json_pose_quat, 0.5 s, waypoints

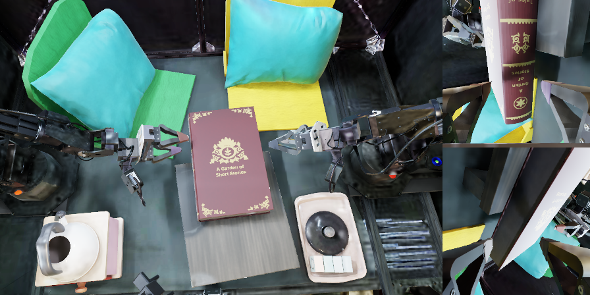R 23 -179 145, 9 83 -56, -46 53 71, 60. L 39 64 125, 8 -92 -38, -1 38 -93, 60. Camera -255 -24 793, 39 -2 -92, -5 -100 0
{"right": {"position": [0.023, -0.179, 0.145], "rotation": [0.152, -0.188, 0.862, 0.445], "gripper": 0.060}, "left": {"position": [0.039, 0.064, 0.125], "rotation": [0.030, -0.028, 0.829, -0.558], "gripper": 0.060}}

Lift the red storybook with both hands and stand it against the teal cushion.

{"right": {"position": [0.060, -0.164, 0.122], "rotation": [0.063, -0.076, 0.849, 0.519]}, "left": {"position": [0.042, 0.055, 0.119], "rotation": [0.027, -0.024, 0.829, -0.558]}}
